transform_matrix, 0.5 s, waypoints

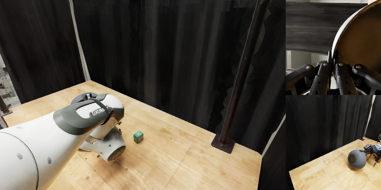R 512 105 158, 19 97 15, 4 14 -99, 5. Camera 296 -504 489, 61 63 -49, 71 -70 -2
matrix: 0.981 0.037 0.189 0.512 -0.192 0.142 0.971 0.105 0.009 -0.989 0.147 0.158; gripper: 0.005

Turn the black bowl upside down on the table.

matrix: 0.985 0.020 0.173 0.507 -0.174 0.107 0.979 0.082 0.001 -0.994 0.109 0.142; gripper: 0.045
